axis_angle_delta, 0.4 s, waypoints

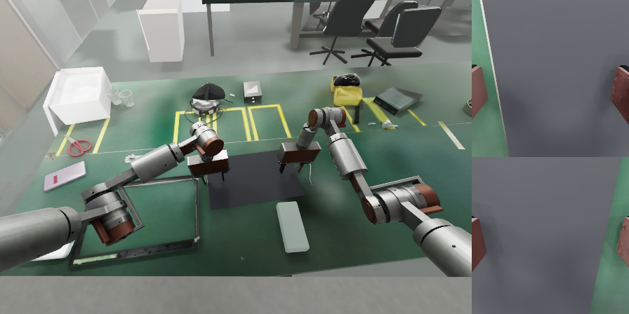R 590 -248 20, -2 8 -100, 14 -99 -8, 74. L 539 93 16, 1 -8 -100, 18 -98 8, 74. Base. Camera 64 0 777, 62 0 -79, 0 -100 1

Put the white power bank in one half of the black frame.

right position: -0.1 0.1 0.5; rotation: 0.08 0.08 0.99 0.3; gripper: 7.4
left position: -0.1 -0.2 0.7; rotation: -0.44 0.16 -0.88 0.3; gripper: 7.3
base: 0.0 0.0 0.0
